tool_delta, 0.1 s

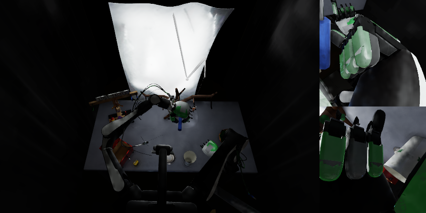R 342 1211 428, -19 98 -1, 53 10 -84, 64, tips 37 117 70, 41 27 77, 23 75 5, 37 73 -8, 46 76 -27. L 122 983 545, 5 93 -37, 99 -9 -8, 20, tips 22 -94 80, 22 -48 82, 17 -74 18, 35 -74 8, 51 -73 -3. Camera 1291, 0 83 56, 100 0 0

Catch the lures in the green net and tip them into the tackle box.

R512506502498516492491t500498500i500502500 L500500500500500500480t500500500i500500500
